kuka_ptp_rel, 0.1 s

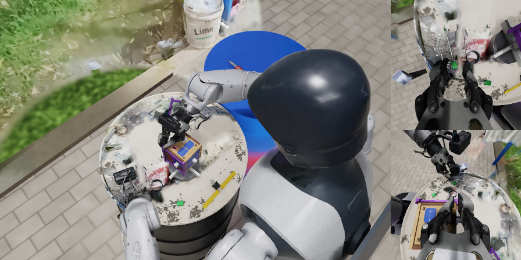R joints -13 -62 17 -83 -17 -42 37, 440 85 190, -5 86 -50, 100 6 1, 8. L joints 80 -33 -71 -121 31 10 -51, 415 233 76, 56 -33 -76, -42 -90 8, 30. Camera -13 398 1192, 36 -37 -86, -72 -70 0

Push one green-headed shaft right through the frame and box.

R: GRIP(0.0)
L: PTP_REL {A1 -6.30, A2 -2.79, A3 4.36, A4 2.01, A5 2.40, A6 5.04, A7 -9.12}
L: GRIP(34.3)
